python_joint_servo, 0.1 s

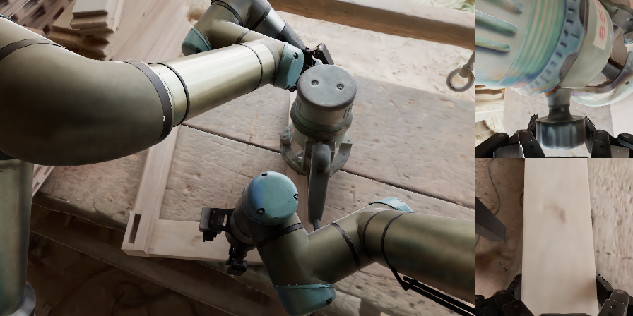R joints 122 -73 133 -162 -79 121, 304 99 13, 8 27 -96, 100 2 9, 80. L joints 64 -50 81 -131 -135 -21, 640 -67 141, -20 -68 -70, 7 71 -71, 53. Camera 71 -1 768, 50 14 -85, 14 -99 -8
right.servo_j([2.123, -1.269, 2.317, -2.830, -1.380, 2.121])
right.gripper.move(0.080)
left.servo_j([1.112, -0.880, 1.414, -2.290, -2.354, -0.369])
left.gripper.move(0.053)

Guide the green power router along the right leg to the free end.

right.gripper.move(0.039)
left.servo_j([1.120, -0.866, 1.385, -2.278, -2.357, -0.359])
left.gripper.move(0.013)
